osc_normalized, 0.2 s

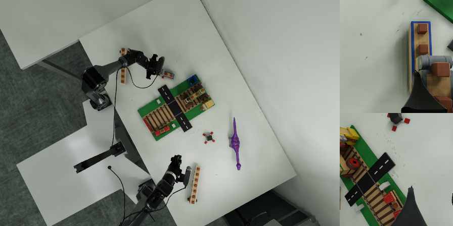R 241 -208 195, 46 18 -87, -53 -73 -43, 47. L 382 291 66, 35 -35 -87, -71 -70 -1, 31. Camera 294 -5 1331, 2 4 -100, 88 -47 0

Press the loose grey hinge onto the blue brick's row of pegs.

[0.000, 0.000, 0.000, 0.000, 0.000, 0.000, 0.04, -0.001, -0.004, 0.001, 0.000, 0.000, 0.000, 1.00]
